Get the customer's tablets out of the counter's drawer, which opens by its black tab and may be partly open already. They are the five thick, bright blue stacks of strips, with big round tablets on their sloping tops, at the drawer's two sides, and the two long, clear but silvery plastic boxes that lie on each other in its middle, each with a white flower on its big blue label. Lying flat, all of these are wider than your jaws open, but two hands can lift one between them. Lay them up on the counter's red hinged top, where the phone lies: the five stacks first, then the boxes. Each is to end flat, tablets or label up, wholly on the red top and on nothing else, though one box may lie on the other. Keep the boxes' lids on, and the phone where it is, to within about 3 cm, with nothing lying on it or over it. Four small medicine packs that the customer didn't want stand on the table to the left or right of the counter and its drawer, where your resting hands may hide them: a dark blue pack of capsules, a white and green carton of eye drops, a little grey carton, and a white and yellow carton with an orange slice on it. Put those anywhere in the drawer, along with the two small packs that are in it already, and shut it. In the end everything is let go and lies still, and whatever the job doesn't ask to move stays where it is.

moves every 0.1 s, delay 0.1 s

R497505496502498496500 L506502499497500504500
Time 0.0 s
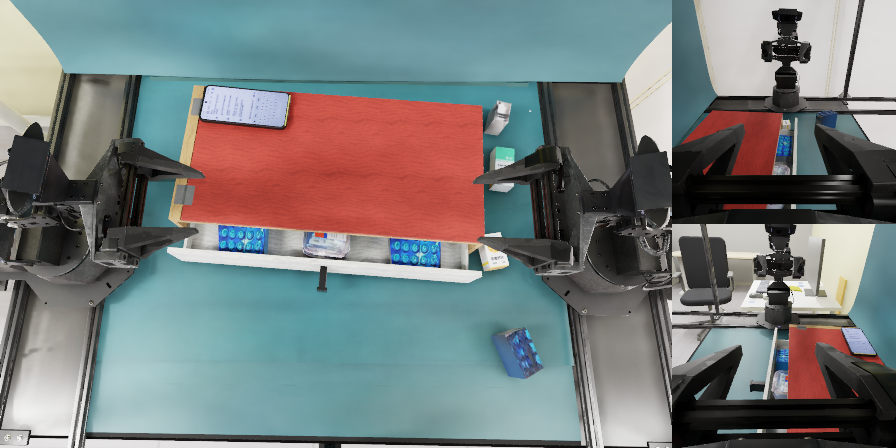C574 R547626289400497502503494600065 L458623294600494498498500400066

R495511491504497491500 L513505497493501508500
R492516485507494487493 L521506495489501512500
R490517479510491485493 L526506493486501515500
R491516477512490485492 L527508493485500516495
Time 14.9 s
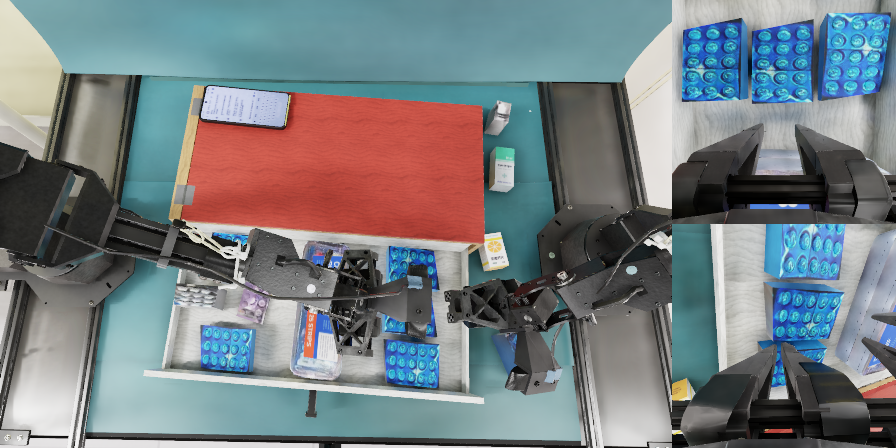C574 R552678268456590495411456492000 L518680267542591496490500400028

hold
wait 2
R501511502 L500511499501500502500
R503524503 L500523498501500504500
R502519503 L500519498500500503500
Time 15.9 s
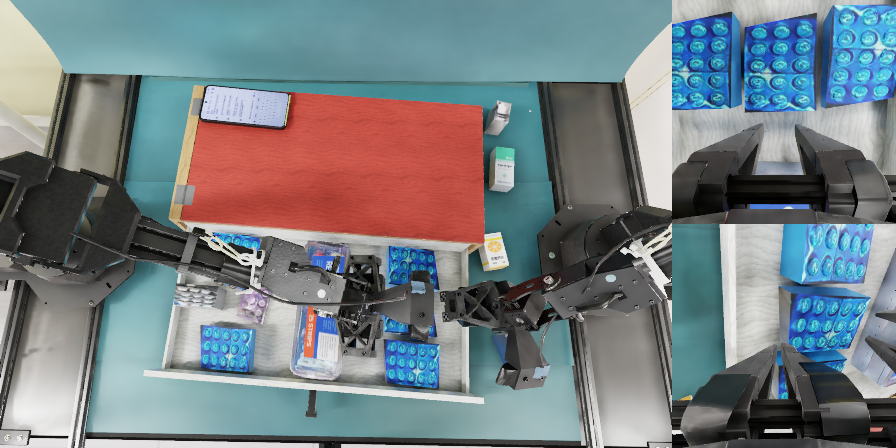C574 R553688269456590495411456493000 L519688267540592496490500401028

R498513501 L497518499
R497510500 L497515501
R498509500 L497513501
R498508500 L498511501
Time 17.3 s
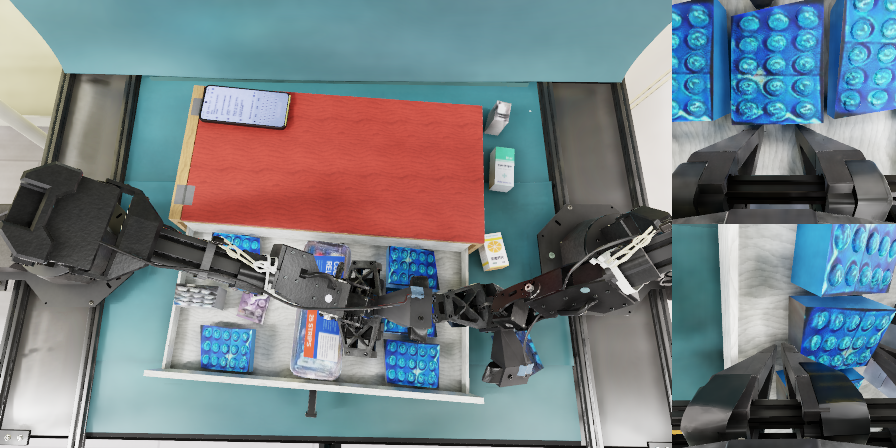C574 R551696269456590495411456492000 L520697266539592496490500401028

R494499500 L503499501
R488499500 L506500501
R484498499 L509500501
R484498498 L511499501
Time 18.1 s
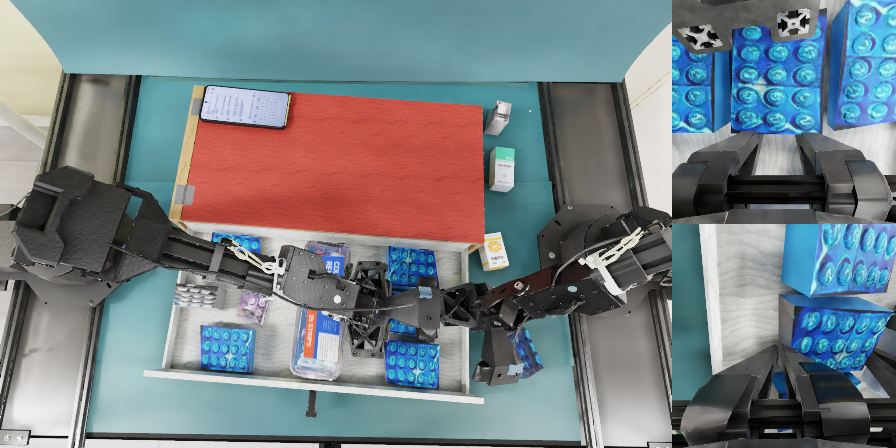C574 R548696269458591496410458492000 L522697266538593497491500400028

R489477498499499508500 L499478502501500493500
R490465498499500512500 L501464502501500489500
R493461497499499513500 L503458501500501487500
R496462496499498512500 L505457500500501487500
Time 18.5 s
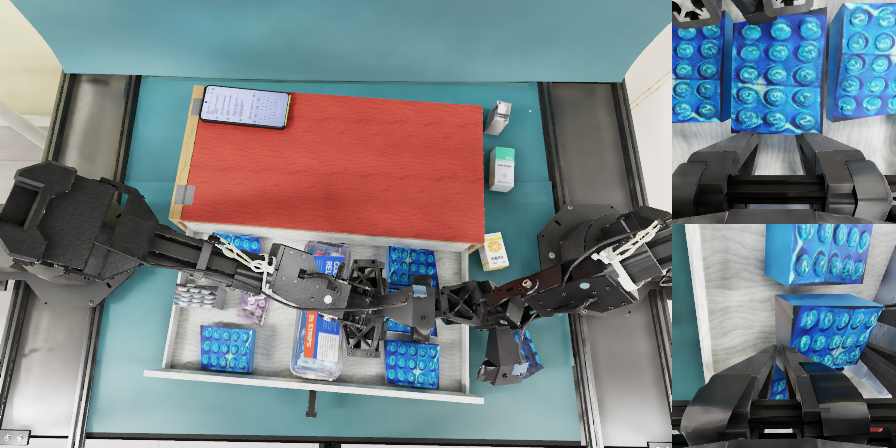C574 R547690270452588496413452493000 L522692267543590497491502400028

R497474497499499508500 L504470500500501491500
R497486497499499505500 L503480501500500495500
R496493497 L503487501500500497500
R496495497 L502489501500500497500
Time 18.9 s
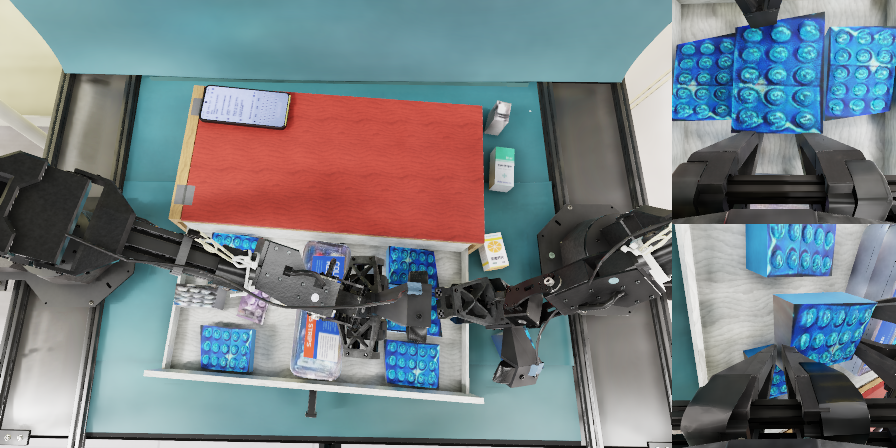C574 R547684270446584496416445493000 L522685267549587497491502400028

R497495497 L502489500500501497500
R497495497 L503488500500501497500
R497496497 L503490501
R497496497 L503490501
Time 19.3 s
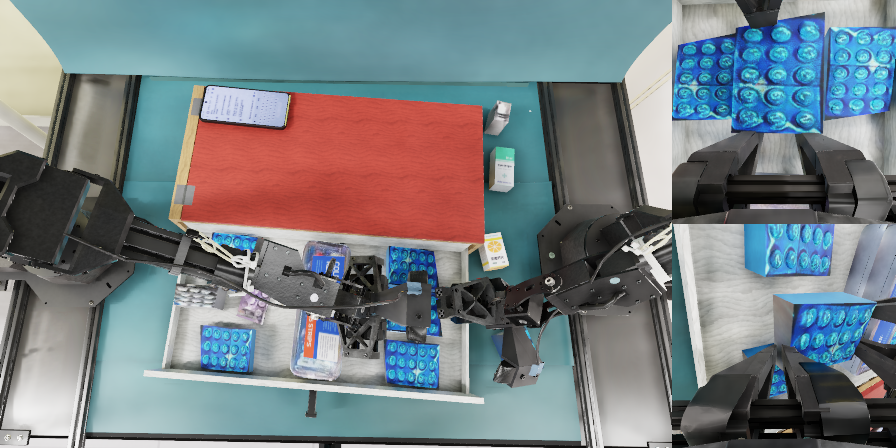C574 R547684270445584496417445493000 L522685267549587497491502400028

R497496497 L503490501
R497496497 L503490501
R497496497 L503490501
R497496497 L503491501
R497496497 L503490501
R497496497 L503490501
R497496497 L503490500
R497496497 L503490501
R489491503 L495486507500500497500
R481486509 L487482513
R472480517 L479478520
R467478520498502502500 L474478525
R468479518498502502500 L476480524
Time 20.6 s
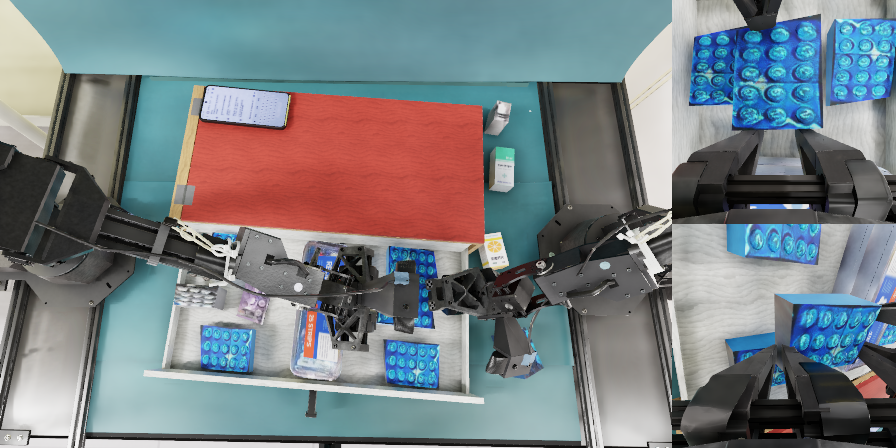C574 R542680274445584495417445489000 L517680270550586497490503400028

R468479518498502502500 L475482524
R466478520498502502500 L474482524499500498500
R467479520498502502500 L475482524
R466480521498502502500 L474484525
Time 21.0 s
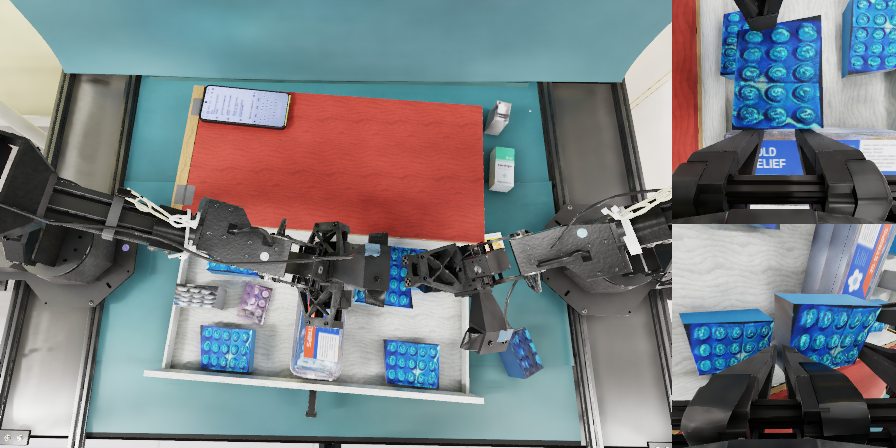C574 R533675282445583495417445490000 L507674278551586497490502400028

R464480521498501502500 L472485526
R465481520498501503500 L473486524
R464482521498501503500 L473489525
R463484522499501503500 L472491526500500498500
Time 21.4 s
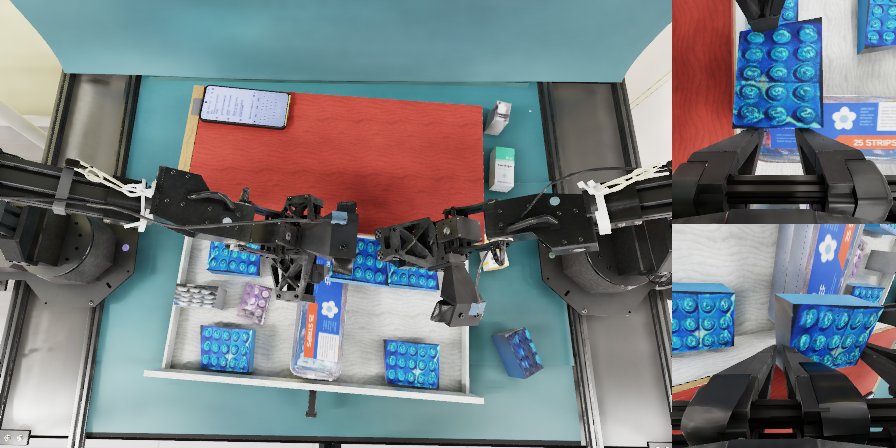C574 R523670290445584495417445491000 L498669286551586497490502400028

R464484521499501503500 L473492524
R463486521499501503500 L473495524
R461488522499500503500 L471498524
R463489521499500503500 L472500524
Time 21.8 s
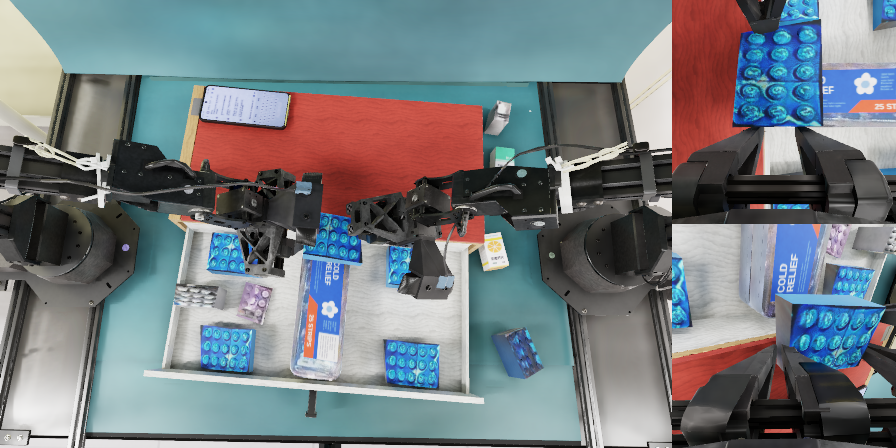C574 R512668298445583495417445492000 L487666295552585497490503401028

R462489520499500504500 L472501524
R460489521500500504500 L471503523
R462489519500499504500 L473504521
R462489520500499504500 L472503522
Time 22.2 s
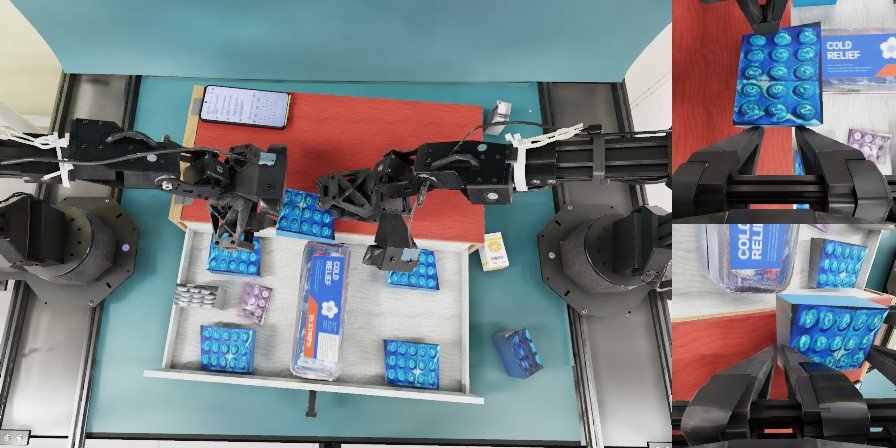C574 R502669308445584496417445492000 L477666305553585498490503401028

R460488520500499504500 L471504522
R462487519499500504500 L473504520499500500500
R462487518499500505500 L472505520
R460487518500499505500 L470505521
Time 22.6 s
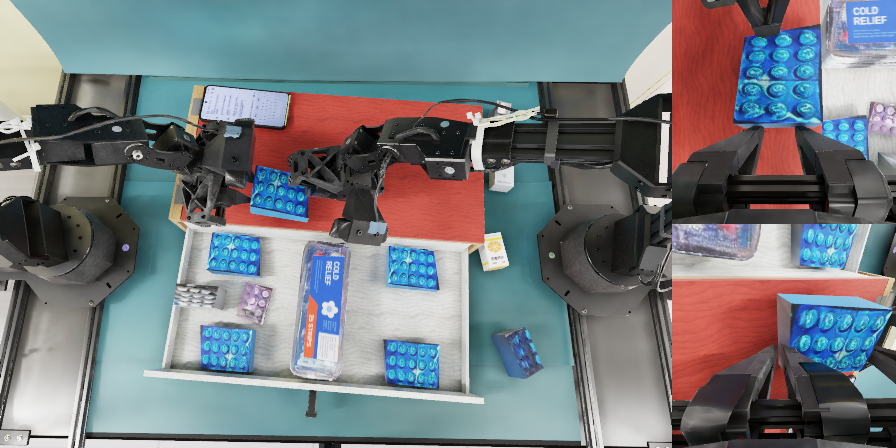C574 R492669317445584496417445493000 L466665314553585499490505401028

R461486517500499505500 L473505519497499500500
R461485518500499504500 L472506519497499500500
R461485517499499504500 L471507519496499500500
R463483516500498505500 L473507518496499501500
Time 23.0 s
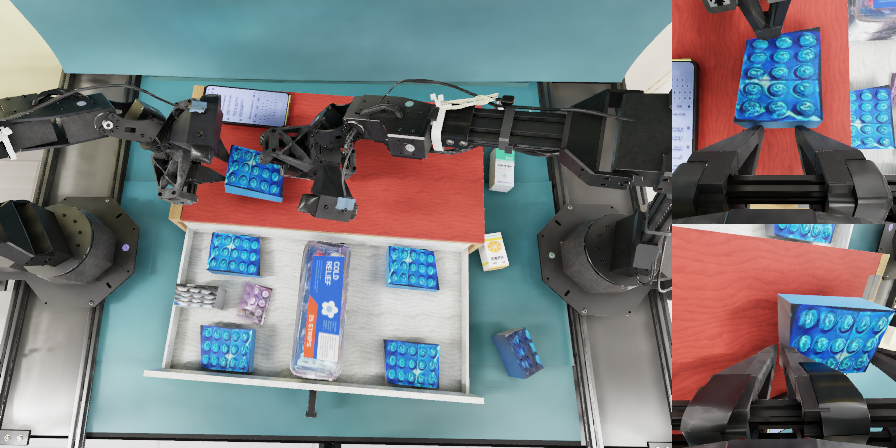C574 R481670325445583496417445493000 L455665323554584500489507401028

R469483521500498505500 L479507522495499501500
R473482526500498505500 L484508527495499501500
R479483521500499504500 L490507521495499501500
R487488514500499502500 L497511515496499502500
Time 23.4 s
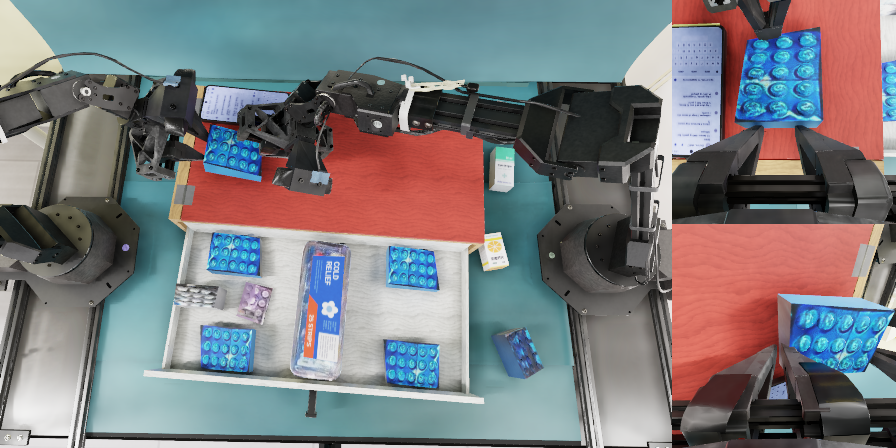C574 R472670335444583495417444493000 L447665333554584500491506401028

R494495508500499500500 L502516509496501504500
R496498503500499498500 L503520504496501507500
R496500499501499496500 L502520501496501508500
R496497497501499495500 L502519497496501509500
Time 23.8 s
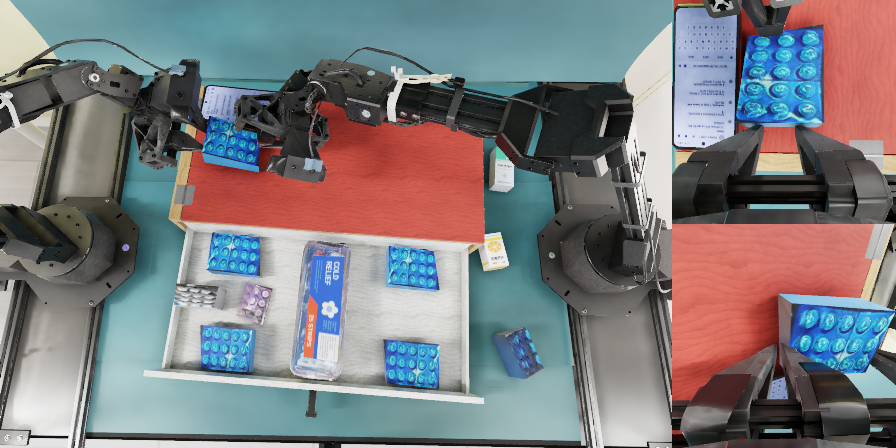C574 R471673340448585495415448493000 L446669337550587500491505401028

R497497495500499495500 L502517496497501509500
R497495493500499495500 L501514495497501508500
R498495493500499496500 L500511495497501508500
R501496492 L498510496497501505500
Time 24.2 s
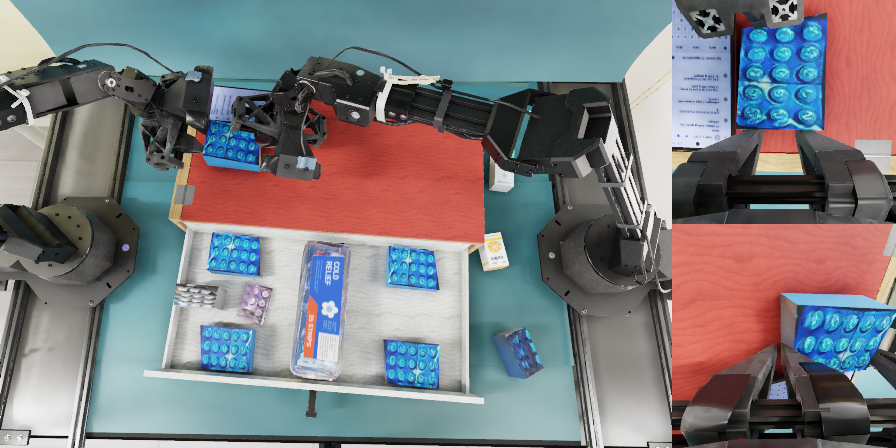C574 R472675341455589496411455493000 L445672338542591500491504400028

R504495493 L496508495497501503500
R508494492 L494506495496501502500
R512490493 L492505495496501502500
R513484493 L490499494496501502500
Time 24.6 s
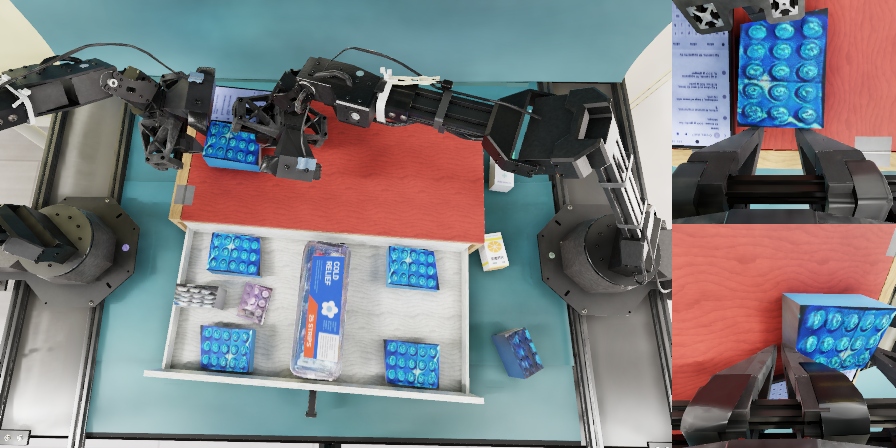C574 R473675340455589496411455493000 L444672338540592500490504401028

R511477495 L491493494496500502500
R507464495 L493482494497501502500
R504451496 L497473496
R510439491502499504500 L509467490500500501500
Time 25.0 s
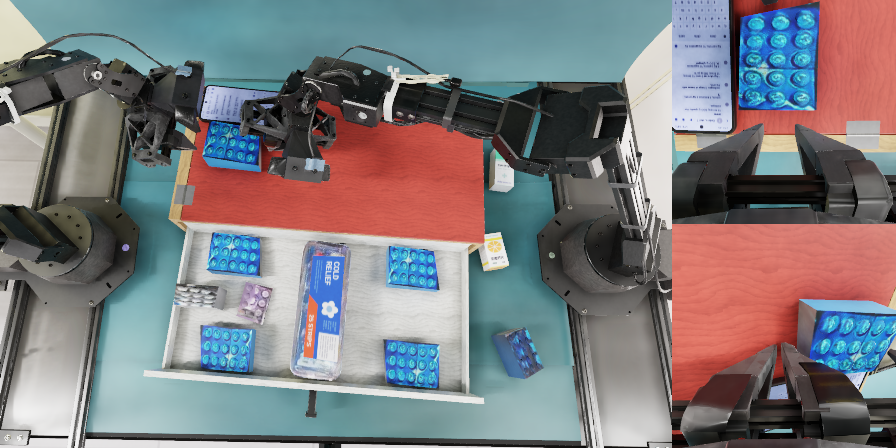C574 R477673339460591494409459493000 L442666337539592500490504401028

R518433486503499505500 L520465483502500501500
R526446479503499504500 L530478475502502501500
R532465473503499503500 L534491472502503501500
R533478469502499503500 L536500473502502502500
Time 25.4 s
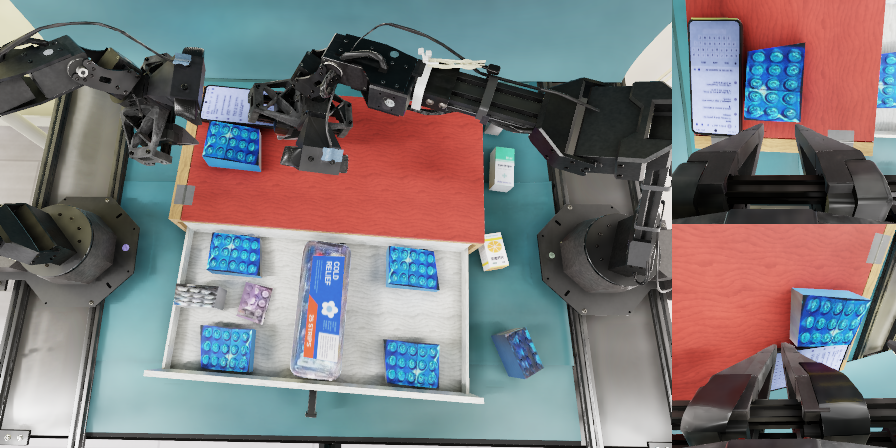C574 R484659336458591497410458492000 L448655332540591505492508401028

R522483476501498503500 L525503482
R522484478501499503500 L525505482501502502500
R527487476 L528507481
R532486472502499503500 L535507473501502502500
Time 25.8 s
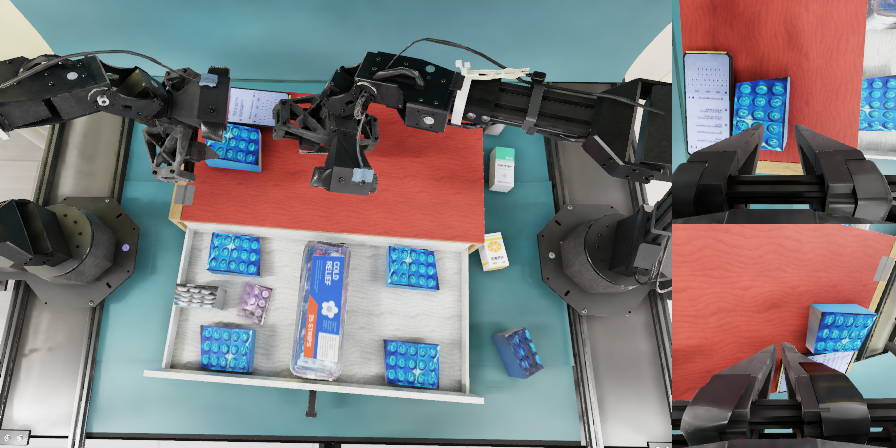C574 R493657329458591498410458491000 L457653326541591508492512401028

R522487478502498502500 L525507480501502502500
R522489478 L525507481502502502494
R528491477 L529508481502501503494
R533491473501499502500 L535508474502502503500
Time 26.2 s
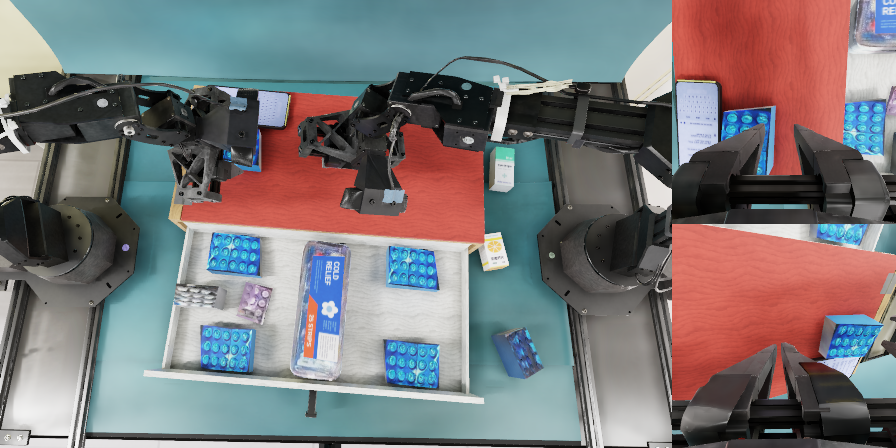C574 R502656322458591499410458490000 L467653319541590511493515401025

R522491478 L524508479501502503500
R522494479 L524509481502501502500
R527496477501499502500 L529509480503500502500
R533497473502499502500 L534511474503501502500
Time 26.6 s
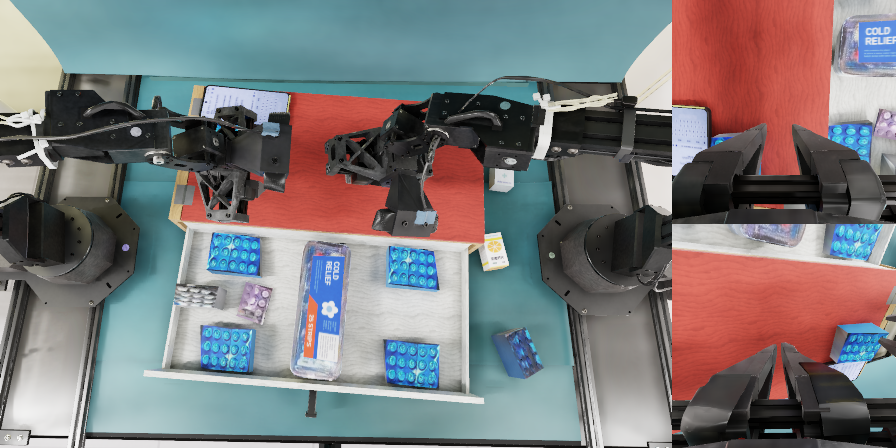C574 R511655315457590500410457490000 L476653313542590513493518402023

R522496478 L524509480502502502500
R522500479 L523512481502502502500
R527504478501499500500 L527515480503501503500
R532506474 L533516475504501502500
